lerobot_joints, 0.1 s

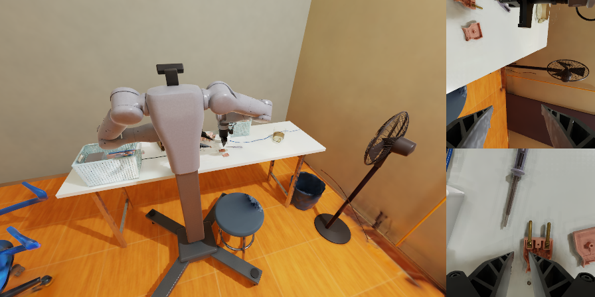R joints -72 -23 42 -105 164 -35 -66, 306 -306 40, 1 0 -100, -100 7 -1, 14. L joints 55 -54 -5 -117 -131 19 22, 154 -176 172, -17 -89 -43, 1 -44 90, 48. Camera -785 19 783, 79 -24 -56, -28 -96 0
{"right_j1.pos": -72.1, "right_j2.pos": -23.4, "right_j3.pos": 42.4, "right_j4.pos": -104.9, "right_j5.pos": 164.0, "right_j6.pos": -34.8, "right_j7.pos": -66.0, "right_grip.pos": 18, "left_j1.pos": 54.9, "left_j2.pos": -54.3, "left_j3.pos": -5.3, "left_j4.pos": -116.6, "left_j5.pos": -131.5, "left_j6.pos": 18.6, "left_j7.pos": 22.0, "left_grip.pos": 62}

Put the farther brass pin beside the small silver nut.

{"right_j1.pos": -73.4, "right_j2.pos": -21.9, "right_j3.pos": 43.1, "right_j4.pos": -105.3, "right_j5.pos": 165.3, "right_j6.pos": -34.4, "right_j7.pos": -64.9, "right_grip.pos": 17, "left_j1.pos": 54.9, "left_j2.pos": -54.3, "left_j3.pos": -5.3, "left_j4.pos": -116.6, "left_j5.pos": -131.5, "left_j6.pos": 18.6, "left_j7.pos": 22.0, "left_grip.pos": 62}
